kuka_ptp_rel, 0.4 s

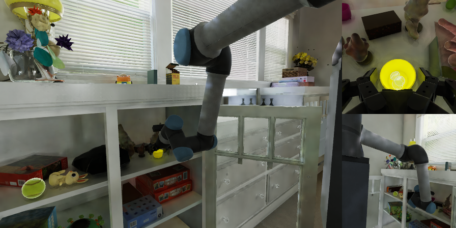R joints -204 9 66 -212 -93 3, 756 -198 30, 65 -34 -67, -47 -88 0, 72. Camera 120 539 349, 59 -80 -11, -81 -59 -2

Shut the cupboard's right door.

PTP_REL {A1 -0.31, A2 -5.01, A3 11.63, A4 -6.63, A5 0.22, A6 -0.20}
GRIP(72.0)
